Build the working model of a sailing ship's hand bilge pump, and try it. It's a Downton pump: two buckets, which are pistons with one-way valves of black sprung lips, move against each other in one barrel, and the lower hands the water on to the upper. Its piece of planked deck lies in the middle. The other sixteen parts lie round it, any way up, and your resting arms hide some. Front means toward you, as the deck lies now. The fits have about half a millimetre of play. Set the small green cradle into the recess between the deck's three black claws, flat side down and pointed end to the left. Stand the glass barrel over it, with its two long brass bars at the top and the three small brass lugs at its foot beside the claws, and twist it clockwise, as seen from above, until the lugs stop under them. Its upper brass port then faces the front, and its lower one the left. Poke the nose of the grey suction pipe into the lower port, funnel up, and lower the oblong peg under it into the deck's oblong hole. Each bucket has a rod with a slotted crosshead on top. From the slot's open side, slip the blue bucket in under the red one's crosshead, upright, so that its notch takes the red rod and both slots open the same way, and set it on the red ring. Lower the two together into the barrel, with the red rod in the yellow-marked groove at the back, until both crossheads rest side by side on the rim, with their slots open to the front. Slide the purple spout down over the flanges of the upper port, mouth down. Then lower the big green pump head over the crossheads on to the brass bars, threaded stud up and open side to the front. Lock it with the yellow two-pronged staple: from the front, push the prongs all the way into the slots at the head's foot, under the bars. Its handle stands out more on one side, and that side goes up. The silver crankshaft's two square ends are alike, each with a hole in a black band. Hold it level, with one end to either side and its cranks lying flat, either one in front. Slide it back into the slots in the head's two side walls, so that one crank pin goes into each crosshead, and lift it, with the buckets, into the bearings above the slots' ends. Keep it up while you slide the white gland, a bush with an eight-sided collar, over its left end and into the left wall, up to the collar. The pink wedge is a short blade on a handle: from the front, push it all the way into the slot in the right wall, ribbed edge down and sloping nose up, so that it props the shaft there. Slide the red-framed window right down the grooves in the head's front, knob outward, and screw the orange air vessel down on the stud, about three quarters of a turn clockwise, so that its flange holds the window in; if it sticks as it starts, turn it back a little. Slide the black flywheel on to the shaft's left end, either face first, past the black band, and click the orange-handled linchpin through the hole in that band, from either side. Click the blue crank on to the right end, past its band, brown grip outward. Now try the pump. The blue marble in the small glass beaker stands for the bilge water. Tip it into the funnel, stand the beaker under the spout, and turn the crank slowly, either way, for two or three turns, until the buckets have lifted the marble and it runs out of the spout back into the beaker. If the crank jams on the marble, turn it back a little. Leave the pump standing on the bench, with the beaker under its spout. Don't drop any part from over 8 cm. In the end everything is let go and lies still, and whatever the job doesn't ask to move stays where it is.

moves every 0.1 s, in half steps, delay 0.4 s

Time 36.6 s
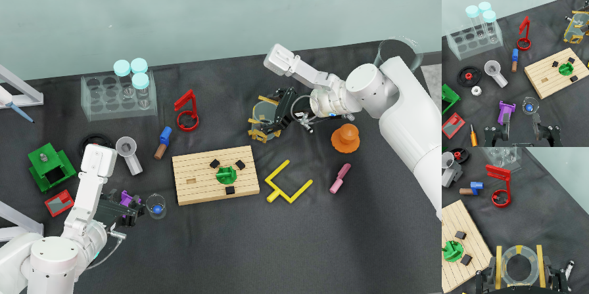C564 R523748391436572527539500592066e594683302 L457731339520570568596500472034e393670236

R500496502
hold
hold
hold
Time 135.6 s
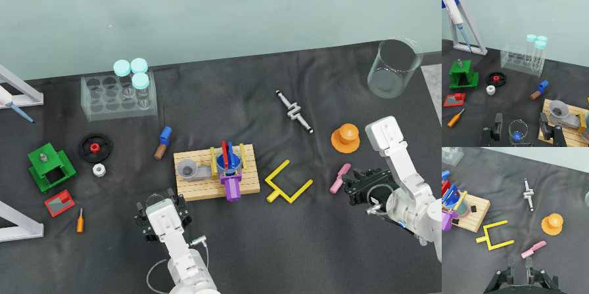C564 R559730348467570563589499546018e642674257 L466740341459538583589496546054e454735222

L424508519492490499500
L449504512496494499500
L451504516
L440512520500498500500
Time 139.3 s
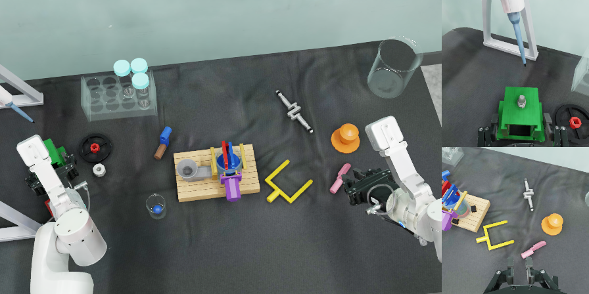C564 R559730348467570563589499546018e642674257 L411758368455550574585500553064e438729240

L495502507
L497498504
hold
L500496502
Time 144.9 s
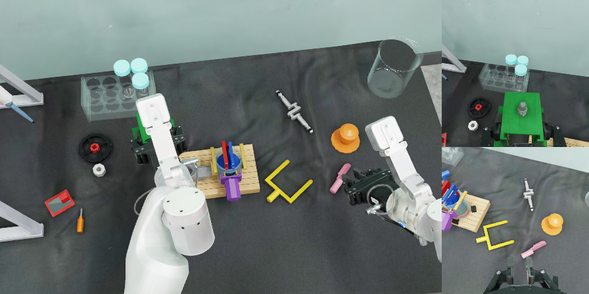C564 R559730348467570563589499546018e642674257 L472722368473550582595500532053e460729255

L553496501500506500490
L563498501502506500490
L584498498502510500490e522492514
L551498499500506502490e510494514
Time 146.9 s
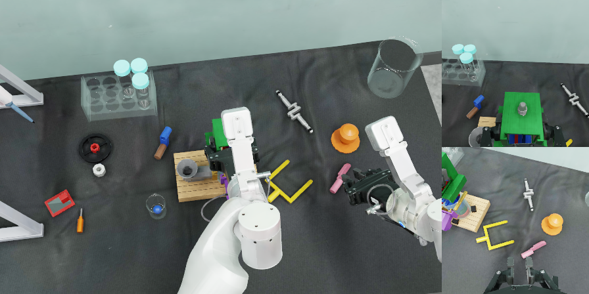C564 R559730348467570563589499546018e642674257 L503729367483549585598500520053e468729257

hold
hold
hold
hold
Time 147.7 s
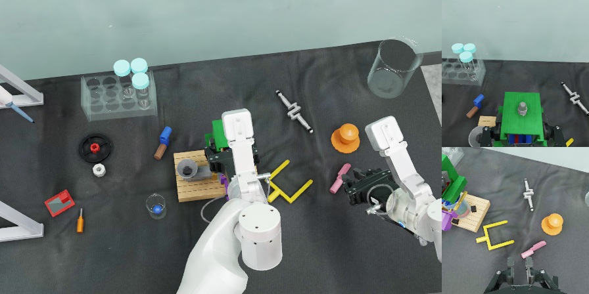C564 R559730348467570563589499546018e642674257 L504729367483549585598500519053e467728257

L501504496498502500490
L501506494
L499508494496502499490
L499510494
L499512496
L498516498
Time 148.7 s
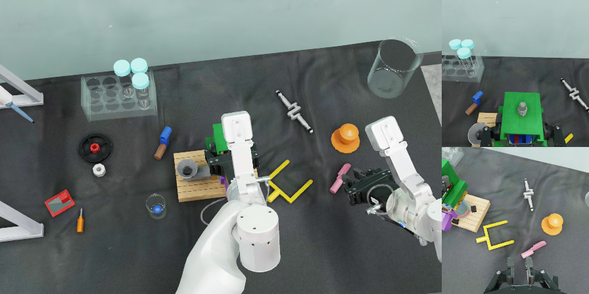C564 R559730348467570563589499546018e642674257 L504731366484551585598500518053e466729256

L500518500
L498516498
L498510498
L498504498
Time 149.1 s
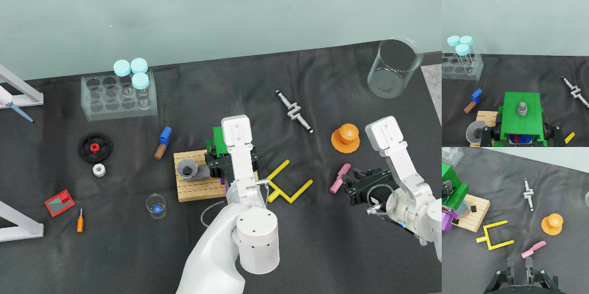C564 R559730348467570563589499546018e642674257 L504734366484551585598500518053e465729256

L500502500
hold
L500506498504500501490
L501508496508500503490
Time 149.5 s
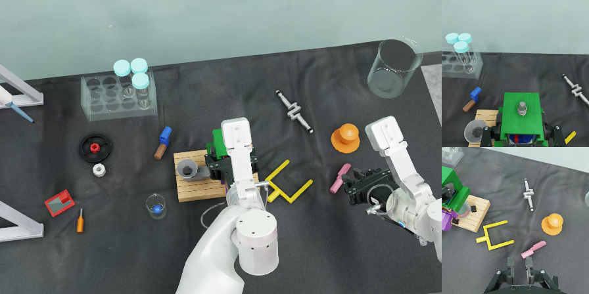C564 R559730348467570563589499546018e642674257 L504736366485551585598500518052e464729255

L501514496
L500514498
L500510500
L500510498
L500508498
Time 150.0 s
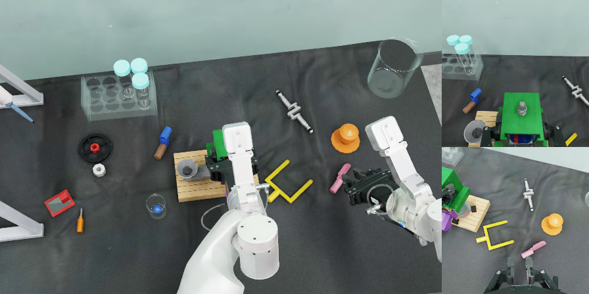C564 R559730348467570563589499546018e642674257 L504737365484548586598501518052e464730254

L500506498
L500506498
L500506498
L500506498
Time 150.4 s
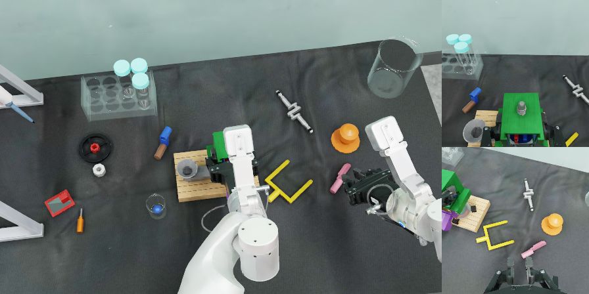C564 R559730348467570563589499546018e642674257 L504738365484548586598501518052e463730254

L500506498
L500506498
L498504500
L498504500
L498504500
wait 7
L498504500500500500514
L498504500500500500507
L498502500500500500506
L504490503
L504490503
L504492503
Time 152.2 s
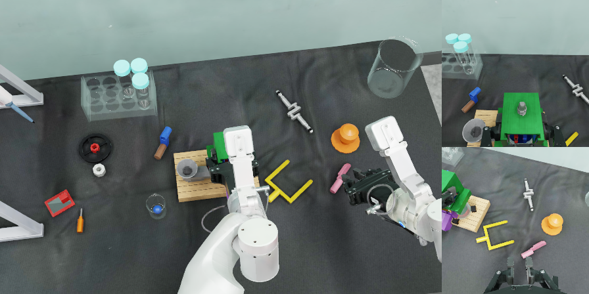C564 R559730348467570563589499546018e642674257 L503740365483548586598501518059e463730254

L506476489
L506462477
L509456469
L508458467498504500500
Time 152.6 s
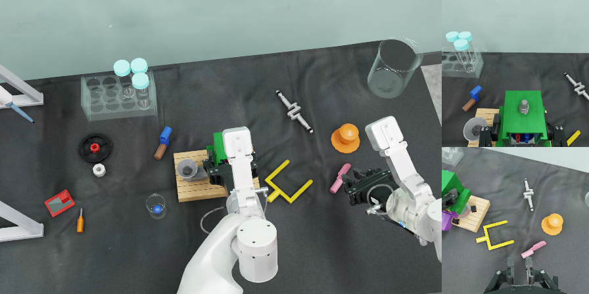C564 R559730348467570563589499546018e642674257 L503739365484548586598501518059e463730253

L512462466494518501500
L514466466491532503500
L513478472497536504500
L514490476506536503500
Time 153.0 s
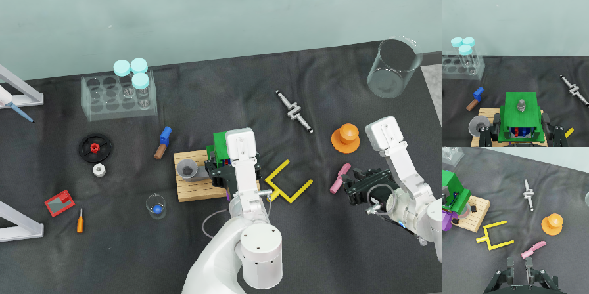C564 R559730348467570563589499546018e642674257 L505731360485548586599501517059e463731252

L516506478503538507500
L518512479498538510500
L517512485492536511500
L518516487488534512500e443464539
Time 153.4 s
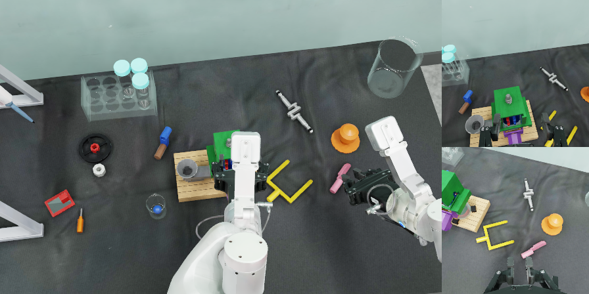C564 R559730348467570563589499546018e642674257 L510726354506549587600502491059e456730251

L515516492482530511500e453458551
L511520496478528512500
L514522498476526510500
L516526501476526508500
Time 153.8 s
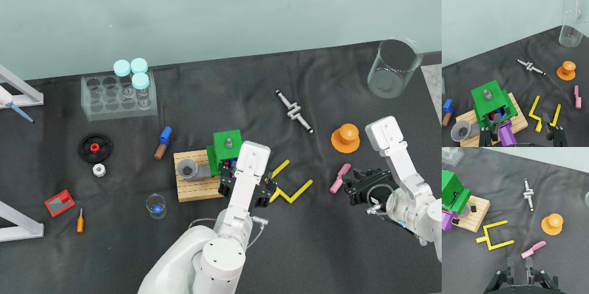C564 R559730348467570563589499546018e642674257 L516729349527555579593506464059e444726255

L522534500477528506500e463434563
L524544500479530506500e452420567
L517554509489522506500
L523562510495514503500
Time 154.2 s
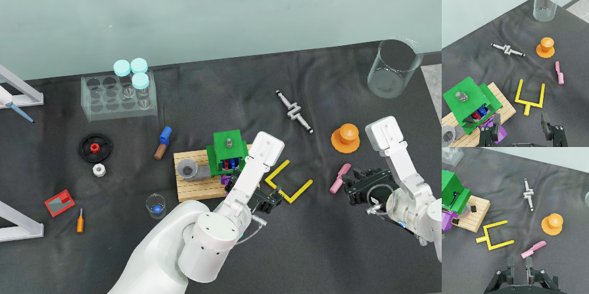C564 R559730348467570563589499546018e642674257 L520735347538570561583503444059e438718264

L526564502495510503500
L526560504497506504500e506476525
L525552510e508478524
L516548511
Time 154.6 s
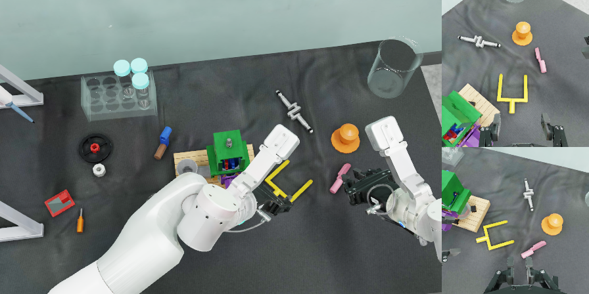C564 R559730348467570563589499546018e642674257 L527744347546576546572498431059e434708273

L515538509
L513528504
L509522506
L509520506
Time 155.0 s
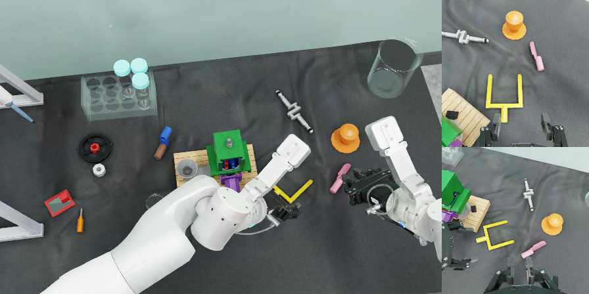C564 R559730348467570563589499546018e642674257 L532755349546577544571498429059e435706277

L507518507e506490511
L505516507e504488511
L503512509
L505512507
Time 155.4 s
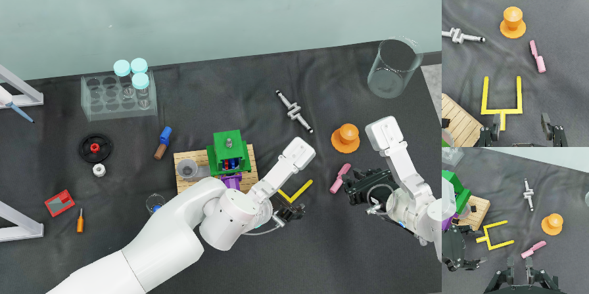C564 R559730348467570563589499546018e642674257 L534759350546577544570498429059e438706278

L507512507
L503508505
L500504502
hold
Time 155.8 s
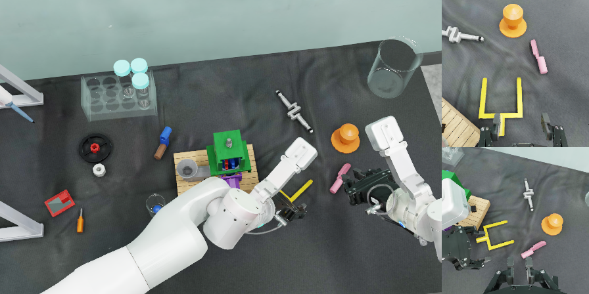C564 R559730348467570563589499546018e642674257 L536762351546577544570498429059e439705279

hold
hold
hold
hold
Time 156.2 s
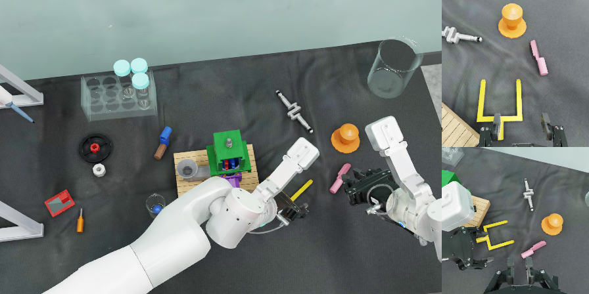C564 R559730348467570563589499546018e642674257 L536763351546577544570498429059e440705280

hold
L502504502500498500460
L505508505500498500460
L509510506498500500470
L510512504498500500489
L507508507
L507510505
L509512508
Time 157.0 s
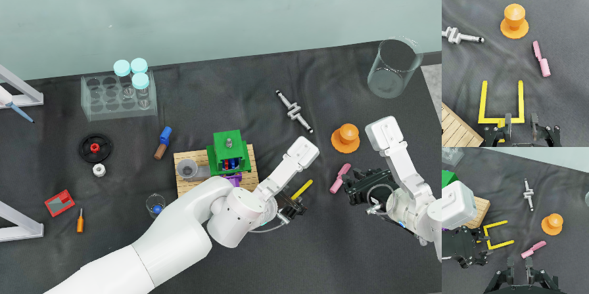C564 R559730348467570563589499546018e642674257 L537764352546577544571498430020e441705280

L511514508
L508508503
L506508503
L507510505
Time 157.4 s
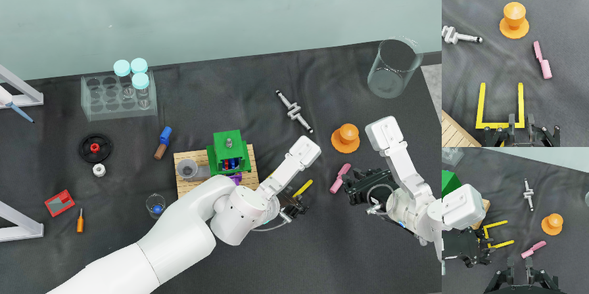C564 R559730348467570563589499546018e642674257 L538766354546577544571498430017e443706281

L509512506
L509512506
L507510505
L504506503
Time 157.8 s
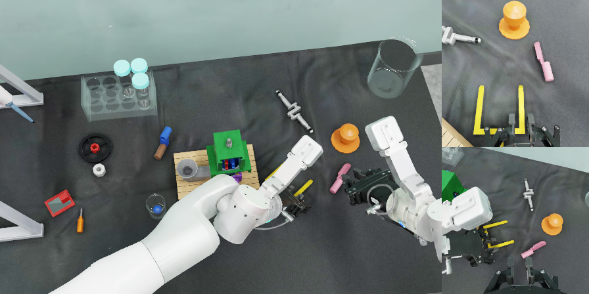C564 R559730348467570563589499546018e642674257 L539768355546577544571498430017e445706281

hold
hold
hold
L502498498500500500482
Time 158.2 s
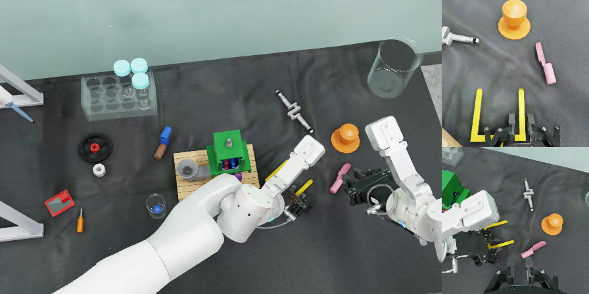C564 R559730348467570563589499546018e642674257 L540770356546577544571498430017e447706282

L502500498500500500482
L500500500500500500491
L500500498500500500494
L500500500500500500494
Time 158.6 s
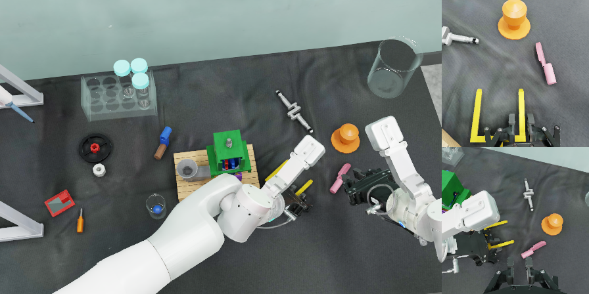C564 R559730348467570563589499546018e642674257 L540770356546577544571498430009e447706282

L500500500500500500494
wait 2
L500488500
L500474500
L500466502
L499466504
L497480504
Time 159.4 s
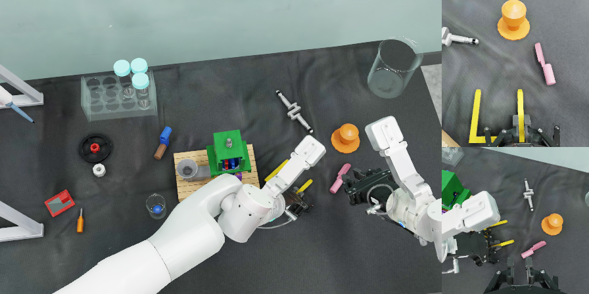C564 R559730348467570563589499546018e642674257 L541770356546577544571498430007e447706282

L499490504
L498496502
hold
hold
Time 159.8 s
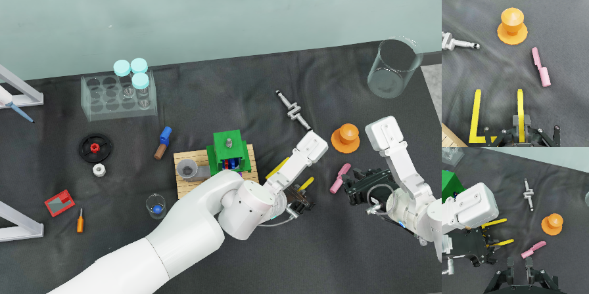C564 R559730348467570563589499546018e642674257 L541764356546577544571498430007e446705282

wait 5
R500500500500500500504 L500486500499492492494
L498472500499484482494
R492510488499504516500 L497472495496478473494
R484522477499510530500 L495480491495476471494
R490536466494512534500 L496486489495476469494
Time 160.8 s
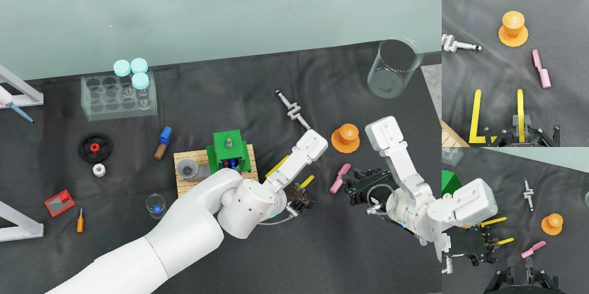C564 R559730348467570563589499546018e642674256 L540762356546576545573497431007e445706281

R492536464492510535500 L494488489493478468494
R495532469492508535500 L492492488493478468494
R495532469490508535500 L491490490493478468494
R499532471488508536500 L492494486492480466494
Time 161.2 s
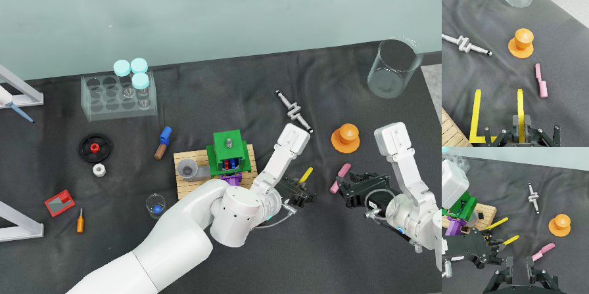C564 R556732345458563565590516542021e644673253 L540757356553567552580480444007e442711275

R499530471488508536500 L492494488492480466494
R500530474488508534500 L492496488492480466494
R496530473488506534500 L494494489492482466494
R496530475488504536500 L492496488490484466494
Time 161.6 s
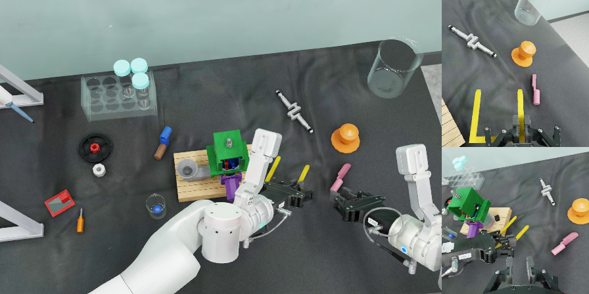C564 R553736339445553564583542536021e645671249 L538753354559556558581459458007e439717266

R496528477486502536500 L490496488490484464494
R494528477486502536500 L490496488490486464494
R494526479486502534500 L490496486490486464494
R492526478484500534500 L490494488490486464494
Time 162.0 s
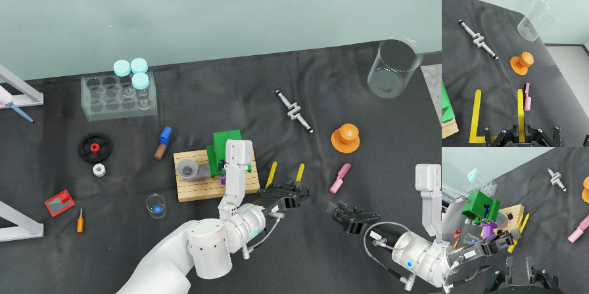C564 R552740335435542563570565529021e645671247 L537751353564545563573438471007e437722257

R489524480484500536500 L490496488490488464494
R489524482482498535500 L490496488490490464494
R487526482482496535500 L490496490488490463494
R484522487482496533500 L490496488488492463494
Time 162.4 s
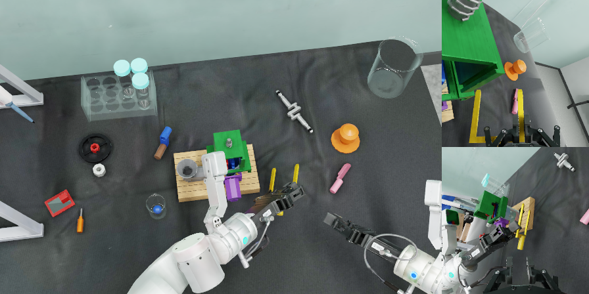C564 R550743331426529560550584521021e644675248 L535749351568531567556419482007e437726249

R482522489482494533500 L490494488490492464494
R476516496482494533500 L488496490488494463494e519516461
R474516500482494532500 L490494488488496465494e520514465
R480510501488494520500e484540501 L491498492492496478494
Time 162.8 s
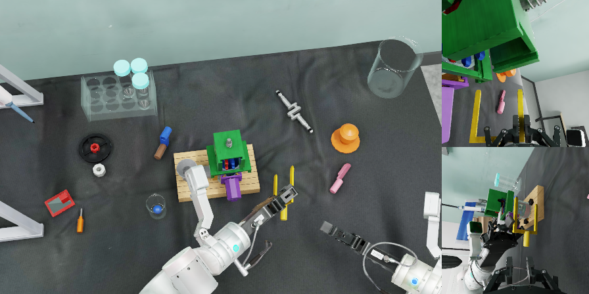C564 R547747328419516556527596511021e642682250 L534746349570518569533406491007e438729242

R485508504494498509500e489530496 L495500493496498487494
R487506506 L497498495496498489494
R483506503497498504500 L497498495496500489494
R486502508497498506500 L499496494496500487494
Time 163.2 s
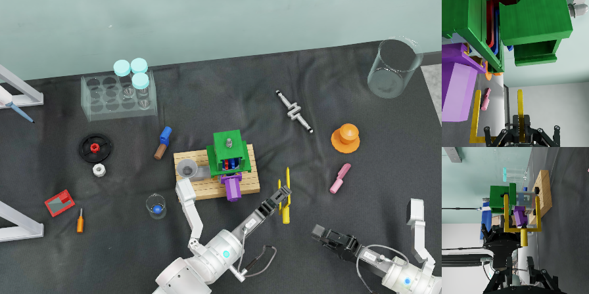C564 R543749327414504550506600501021e639689253 L531744347571507570512401498007e440731236

R486500510 L497498495496498489494
R486498510499500504500 L499500494496498489494
R491498507 L499498496497500491494
R495498505
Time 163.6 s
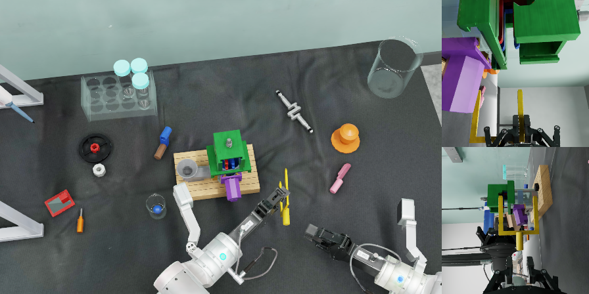C564 R540750328413503550503600499021e637693253 L531742347571503571504400500007e441731234

hold
L500504498
L500504498
hold
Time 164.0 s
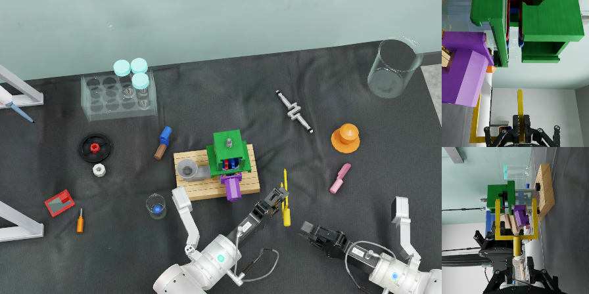C564 R539750329413502550502600499021e636695254 L530742346571500571499400502007e441732233

hold
hold
hold
R489500506
R480500513
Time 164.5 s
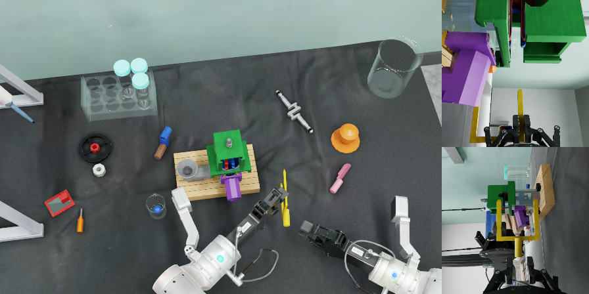C564 R538750330413502550502600499021e636695254 L530742346571500571499400502007e441732233

R482498511
R486498510
R486500510
R484500509
R491500507e495514493
R493500507e495514491
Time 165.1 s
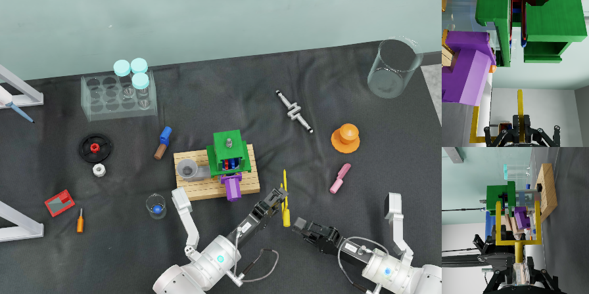C564 R535750332413502550502600499021e634697255 L530742346571500571499400502007e441732233

R491504503
R487504502
R487502502
R493502503
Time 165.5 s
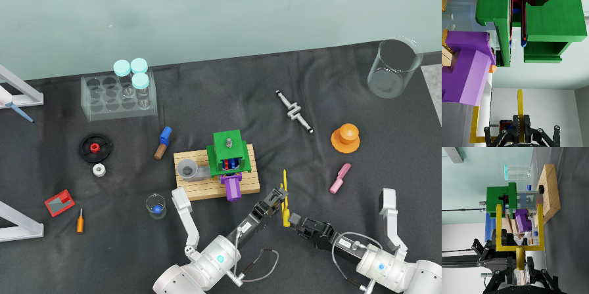C564 R533749334413502550502600499021e633699256 L530742346571500571499400502007e441732233

hold
hold
hold
hold
